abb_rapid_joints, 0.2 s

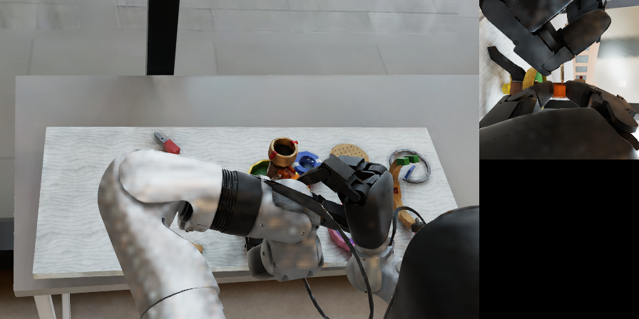R joints -23 -18 39 27 -47 -24 -73, 309 3 165, 43 89 -16, 13 11 98, 11, tips -18 90 121, -16 109 113, -53 60 56. L joints -85 36 -85 -27 72 -65 -45, 292 59 165, 99 12 1, 1 2 -100, 11, tips 1 73 125, 0 90 128, 42 40 58. Camera -135 202 780, 61 -16 -78, -8 -99 14
T_ROB_R: MoveAbsJ [-22.9,-18.0,38.6,26.7,-47.3,-24.3,-73.0], vmax, fine, tool0;
T_ROB_R: g_MoveTo 11.4;
T_ROB_R: Set_thumb [-18.1,90.5,121.0];
T_ROB_R: Set_index [-16.3,109.4,113.4];
T_ROB_R: Set_middle [-53.4,59.9,56.5];
T_ROB_L: MoveAbsJ [-84.8,36.0,-85.1,-27.1,71.6,-64.6,-45.3], vmax, fine, tool0;
T_ROB_L: g_MoveTo 10.9;
T_ROB_L: Set_thumb [0.9,72.9,125.5];
T_ROB_L: Set_index [-0.2,90.4,128.0];
T_ROB_L: Set_middle [42.3,40.4,58.4];

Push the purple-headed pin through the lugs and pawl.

T_ROB_R: g_MoveTo 0.0;
T_ROB_R: Set_thumb [-18.1,90.3,121.0];
T_ROB_R: Set_index [-16.4,109.6,113.5];
T_ROB_R: Set_middle [-53.3,59.9,56.4];
T_ROB_L: MoveAbsJ [-85.0,34.9,-85.3,-25.9,72.2,-65.1,-44.4], vmax, fine, tool0;
T_ROB_L: g_MoveTo 0.0;
T_ROB_L: Set_index [-0.1,90.7,128.2];
